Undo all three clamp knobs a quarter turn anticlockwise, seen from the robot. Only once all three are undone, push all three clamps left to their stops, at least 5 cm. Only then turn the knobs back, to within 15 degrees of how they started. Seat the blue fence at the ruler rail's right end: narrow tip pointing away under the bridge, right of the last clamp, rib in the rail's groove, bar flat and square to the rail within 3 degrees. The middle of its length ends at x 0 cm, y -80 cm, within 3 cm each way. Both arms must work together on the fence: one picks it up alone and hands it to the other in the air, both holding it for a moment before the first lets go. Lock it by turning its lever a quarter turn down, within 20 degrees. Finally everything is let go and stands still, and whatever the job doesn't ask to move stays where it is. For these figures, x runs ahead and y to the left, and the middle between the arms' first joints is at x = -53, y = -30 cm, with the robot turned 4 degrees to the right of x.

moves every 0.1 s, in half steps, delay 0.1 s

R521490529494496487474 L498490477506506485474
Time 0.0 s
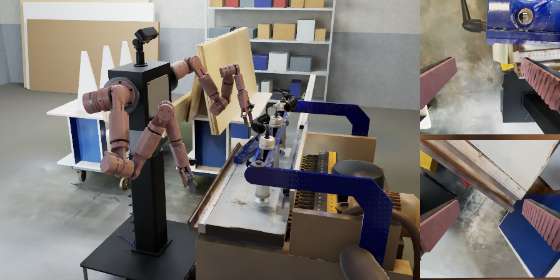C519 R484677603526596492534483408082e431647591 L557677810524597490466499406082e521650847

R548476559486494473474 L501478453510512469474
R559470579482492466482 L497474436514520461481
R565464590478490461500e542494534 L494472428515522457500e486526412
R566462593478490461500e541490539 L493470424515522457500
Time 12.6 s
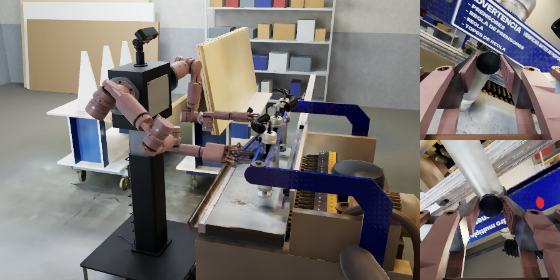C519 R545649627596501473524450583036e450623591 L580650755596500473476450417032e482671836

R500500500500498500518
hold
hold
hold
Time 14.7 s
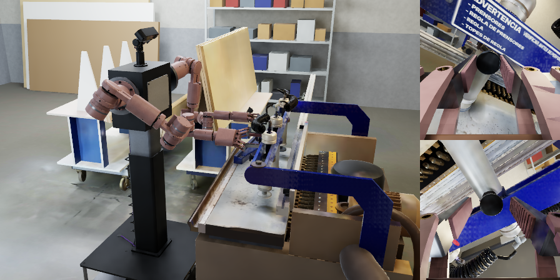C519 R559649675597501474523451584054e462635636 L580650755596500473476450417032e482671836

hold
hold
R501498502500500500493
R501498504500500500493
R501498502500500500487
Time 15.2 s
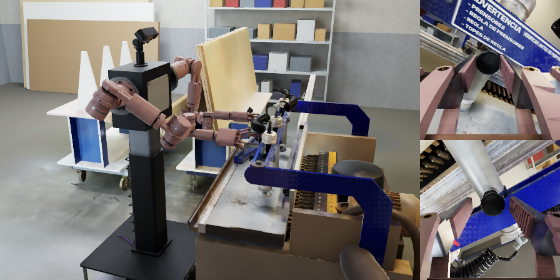C519 R559649675597501474523450584049e462634636 L580650755596500473476450417032e482671836

R501498502500500500487
R501500502500500500487
R500500500500500500487
R500500500500500500487
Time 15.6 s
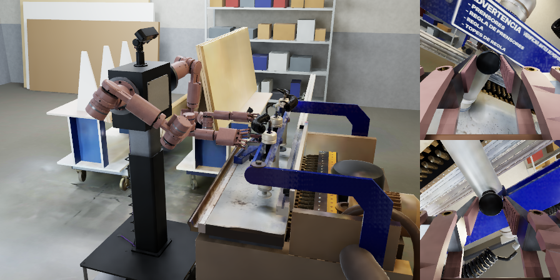C519 R559649676597501474523450584034e462634637 L580650755596500473476450417032e482671836

R500500500500500500487
R502500506500500500493
R505500513500500500493
R507500527500500500493
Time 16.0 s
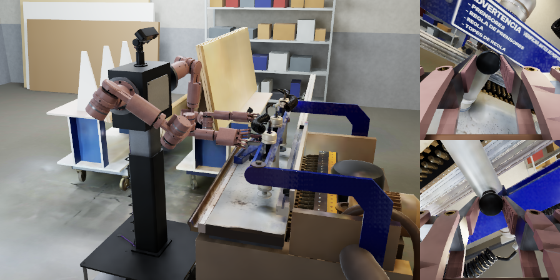C519 R559649677596501474523450584032e462634639 L580650755596500473476450417032e482671836

R509500539
R512500547
R511500549
R507500540
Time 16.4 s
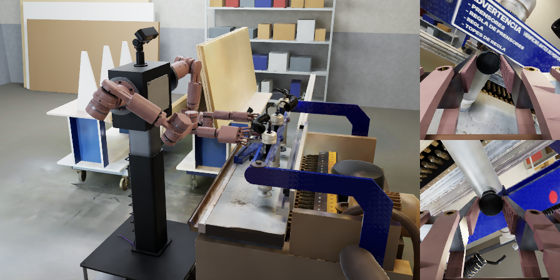C519 R561649685596501474523450584032e462634646 L580650755596500473476450417032e482671836

R507500527
R504498518
R502500512
R503500508
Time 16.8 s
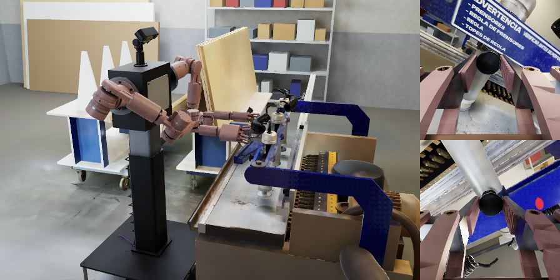C519 R563649690596501474523450584032e461633653 L580650755596500473476450417032e482671836

R502500506
R501500502527500493490 L501500502525498493490
R500500500552500486490 L500500500552498486490
R500500500572500481490 L500500500574500481490
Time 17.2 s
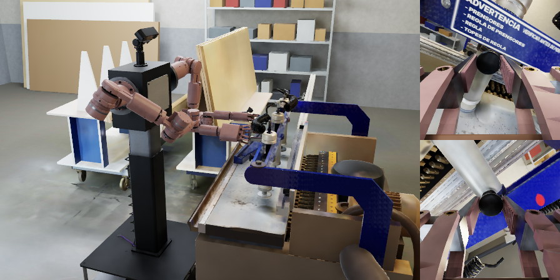C519 R563649690596501473521433572032e460635654 L580650756596500474475469408032e484671837

R500502500587500476490 L500500500587502476490
R500504500591500475490 L499498498589502475490
R500502500591500477490 L499498498591500475490
R500502500590500477490 L499498498589500475490e543488508
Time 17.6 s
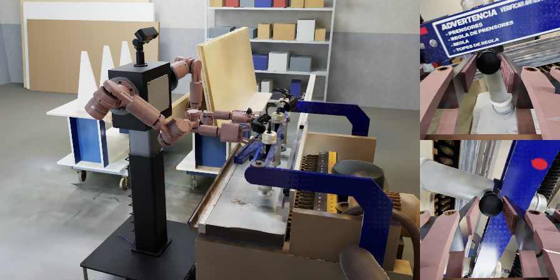C519 R563649690596500473506402518032e457639654 L580650756596500473475533409032e489670839

R500502500587500476490 L499498498587500476490e541486507
R498502501571500479490 L501498496571502479490
R500502500556500485490 L501498497556502485490
R500502500528500495490 L500500500529500492490
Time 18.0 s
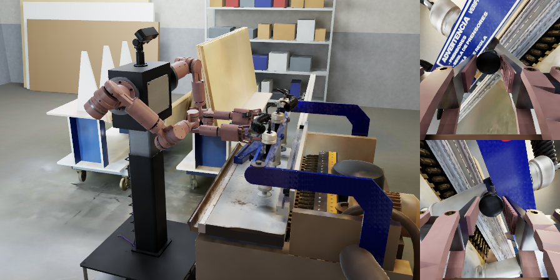C519 R563649690596500473489410459032e453643656 L580649756596500473485583446032e496667840

Le492504496
Le490504497
hold
hold
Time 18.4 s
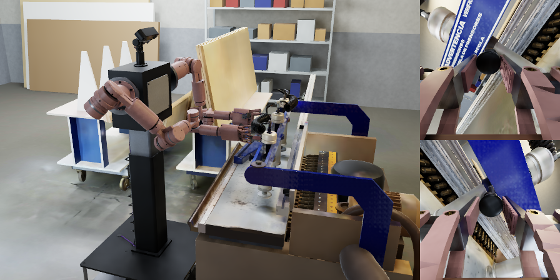C519 R563649690596501473487413452032e453644656 L580649756596500473487587452032e496667840

hold
R500500500500500500524 L500500500500500500540
R500500500500500500524 L500500500500500500540
R500500500500500500518 L500500500500500500540
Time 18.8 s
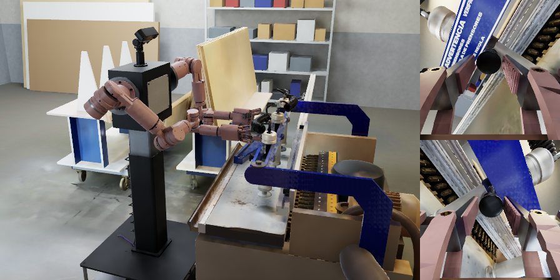C519 R563649690596501473487413452051e453644656 L580649756596500473487587452058e496667840

L500500500500500500522
L500500500500500500509
hold
hold
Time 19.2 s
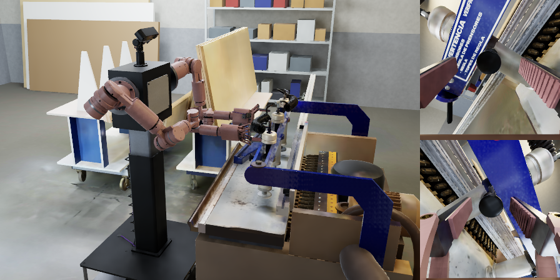C519 R563649690596501473487413452054e452644656 L580649756596500473487587452080e496667840

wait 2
R461500505498500501500 L465502508501502502500
R423502510494500500500 L430502518
R431504477473498507500 L430524512502514518500
R454502442454498514500 L444540503505528534500e448510550
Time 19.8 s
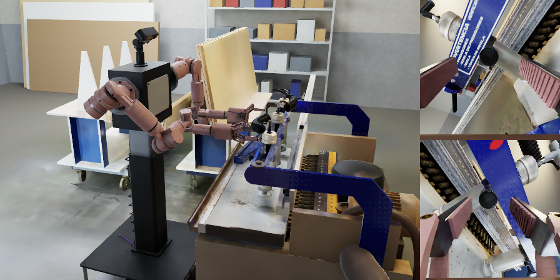C519 R552648690597500474490408461054e450647650 L569651758595506469479586454080e491669845

R469504422450500513500 L463540498507532538500e466502548
R476500424450500513500 L483546500507530538500
R479500422450500513500 L489540493506530536500
R481500422450500513500 L488540489507532538500
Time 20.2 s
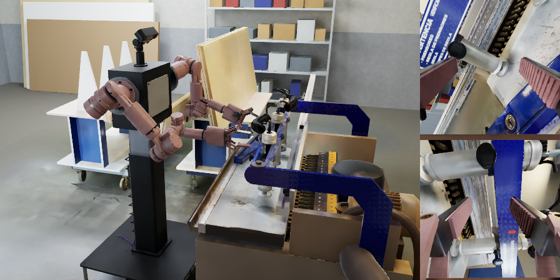C519 R546649675597501474500400495054e451648635 L564661757581532451449579466080e490667853

R481500422450500513500 L486534490507532538500
R479500422450500513500 L490526495508530535500e588438546
R478500419449500511500 L490526495510530535500e594418550
R481500420449500511500 L488520496511530537500
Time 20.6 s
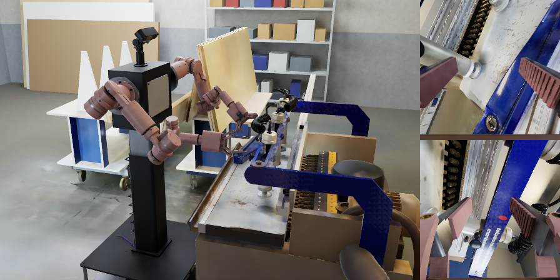C519 R541649659597501474510406534054e452643617 L560669755553556436421560487080e508655863

R481500422450500513500 L491512499510530535500
R479498421450500513500 L487514498511528537500
R479498421450502513500 L486510496511528537500
R482498424450502513500 L490502495510528535500
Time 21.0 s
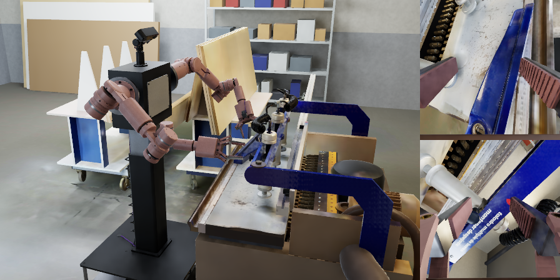C519 R537649642597501474519428567054e451634601 L555674754518572433407534512080e527632870

R509498433462500511500 L490502495511528537500
R536500445475500507500 L485504494511528538500
R546498463488500502500 L495522487508520529500
R549498477 L510542480505512520500
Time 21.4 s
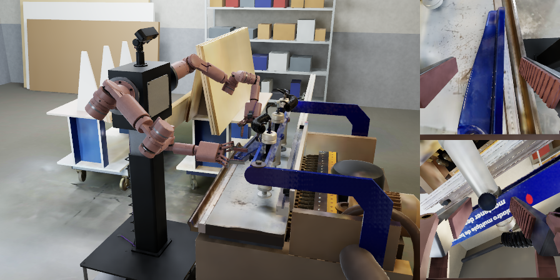C519 R541649628597501474523450584054e449625592 L553677753482577439406505535080e538618862

R530496488 L500528487502508512500
R505498496 L500502494
hold
hold
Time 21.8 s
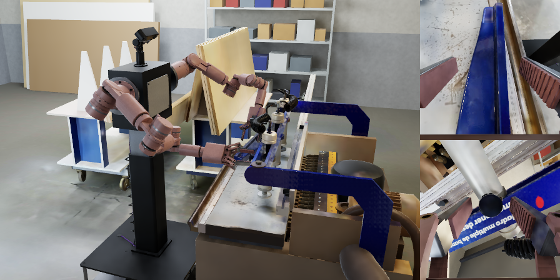C519 R545649626597501474523450584054e450623591 L552681752475577441408499538080e539620855

hold
R499500498498500501493 L503516503
R499498498498500501493 L508532504
R500498500500500500487 L508536506
R500500500500500500487 L507534508
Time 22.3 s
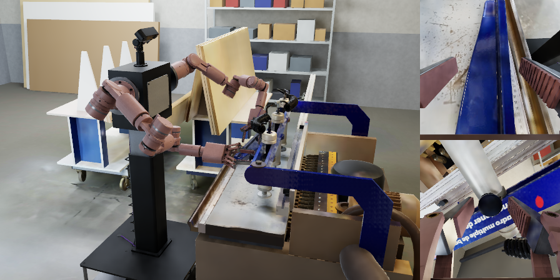C519 R545649626597501474523450584047e450623591 L553685752475577441408500539080e539621855

R499500498500500500487 L508532512
R499500498500500500487 L509530514
R500500500525500493487 L508524518
R500500500552500486487 L509518520
